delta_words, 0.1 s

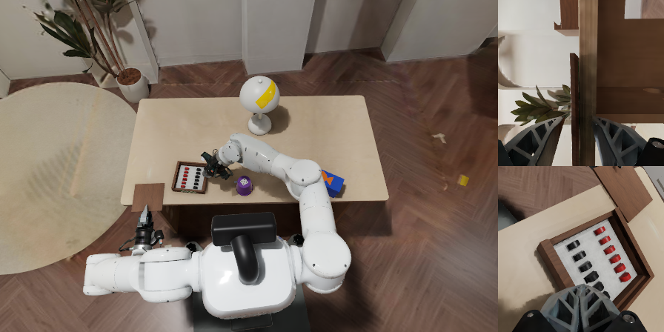R -194 1183 588, -57 82 -6, -70 -44 56, 0. L -448 1252 457, -4 -1 100, 0 100 1, 26. Camera 1251, 0 88 47, 100 0 0

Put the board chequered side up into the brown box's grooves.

L left 1 tipaway 0 close 4
